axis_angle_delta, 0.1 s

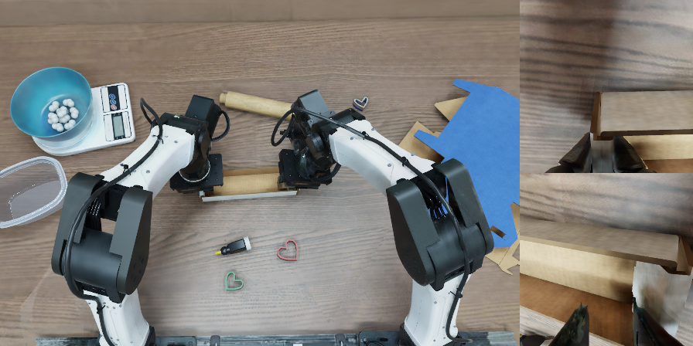R 330 -30 38, -6 43 -90, 5 -90 -43, 25. L 331 148 25, -2 0 -100, 6 -100 0, 8. Camera 26 22 900, 36 0 -93, -2 -100 -1

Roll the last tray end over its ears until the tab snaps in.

right position: 1.1 -1.0 -0.1; rotation: -0.56 -0.50 -0.67 2.2; gripper: 2.5
left position: -0.1 -0.2 0.0; rotation: 0.19 0.63 0.75 0.4; gripper: 0.0
